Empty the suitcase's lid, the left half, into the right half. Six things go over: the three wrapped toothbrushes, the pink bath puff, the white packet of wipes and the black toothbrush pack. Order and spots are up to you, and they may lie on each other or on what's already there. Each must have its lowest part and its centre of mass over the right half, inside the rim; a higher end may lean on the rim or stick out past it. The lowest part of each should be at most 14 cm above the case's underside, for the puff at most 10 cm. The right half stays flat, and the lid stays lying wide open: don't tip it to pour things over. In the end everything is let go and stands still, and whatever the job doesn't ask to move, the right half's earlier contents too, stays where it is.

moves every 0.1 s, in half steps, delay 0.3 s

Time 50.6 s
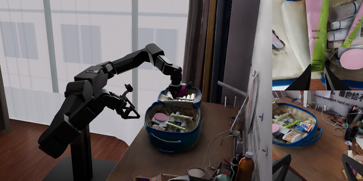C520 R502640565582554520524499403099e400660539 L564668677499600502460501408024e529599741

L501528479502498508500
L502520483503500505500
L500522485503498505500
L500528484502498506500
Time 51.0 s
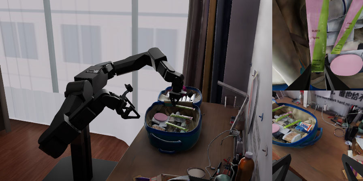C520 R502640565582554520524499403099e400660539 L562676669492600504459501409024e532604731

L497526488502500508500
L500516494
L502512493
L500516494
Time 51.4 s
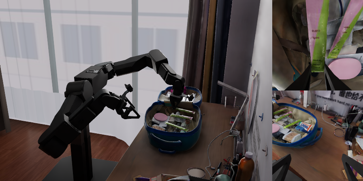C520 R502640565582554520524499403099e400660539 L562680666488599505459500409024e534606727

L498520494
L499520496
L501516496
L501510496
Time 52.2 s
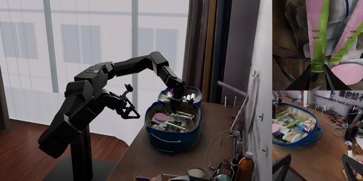C520 R502640565582554520524499403099e400660539 L561684666485599506459499409024e535609726

hold
hold
L498502501500500500518
L498502501500500500518
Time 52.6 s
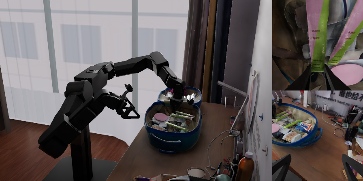C520 R502640565582554520524499403099e400660539 L562684665486599506459500409024e535609725

L498502501500500500514
hold
hold
hold
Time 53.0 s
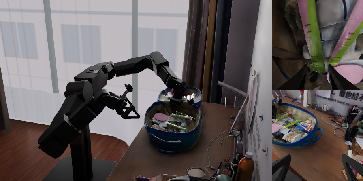C520 R502640565582554520524499403099e400660539 L562684665486599506459500409040e535609725

hold
L502476501
L506454500
L515438511495502487500
L523428523489502472500
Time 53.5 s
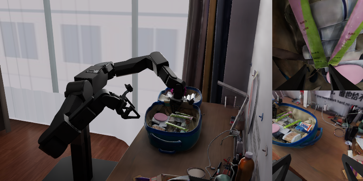C520 R502640565582554520524499403099e400660539 L562684665486599506459500409041e535609725

L516436543485504467500
L510446555483506465500
L507454564483506467500
L504458569485504467500
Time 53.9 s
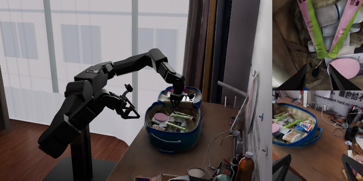C520 R502640565582554520523499403099e400660539 L564676667495600503458500409041e532604730

L500470548491502480500
L500478548498492484500
L508480556502482477500
L506480556501486481500
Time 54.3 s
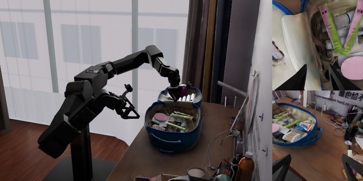C520 R502640565582554519523499403099e400660539 L567670679516598493457501410041e528602747

L507486564502486483500
L510490572503482481500
L507490573502482483500e477516556
L510490576501482481500e478518557
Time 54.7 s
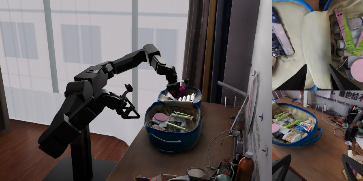C520 R502640565582554520524499403099e400660539 L567667686526596495465505406041e525601754

L505498575499482482500
L504500571502484483500
L502500572502482483500
L508500577501480481500
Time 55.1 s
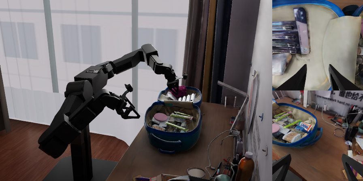C520 R502640565582554520524499403099e400660539 L571666702541591502481511403041e521603763

L505502573502482485500
L505506575506480490500
L508506577510480491500
L508502570510480491500
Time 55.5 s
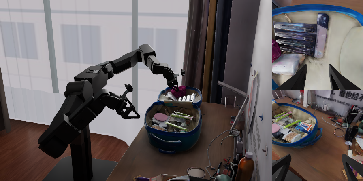C520 R502640565582554520524499403099e400660539 L573665715552585509495514401041e518605771

L510500576511478495500
L514492579513476495500e488496511
L516492576513476495500e490498511
L515502581514474496500
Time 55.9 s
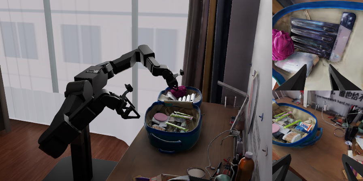C520 R502640565582554520524499403099e400660539 L574668728553582522508521403041e516606774

L517500580515474496500
L517496574514476496500
L520496559512476499500
L516500547513478501500
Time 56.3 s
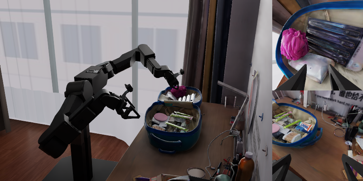C520 R502640565582554520524499403099e400660539 L576670740550578538522531407041e515606774

L517500533513482501500e516506481
L514498521508488500500e513510488
L509512520503486505500
L508508514505488505500
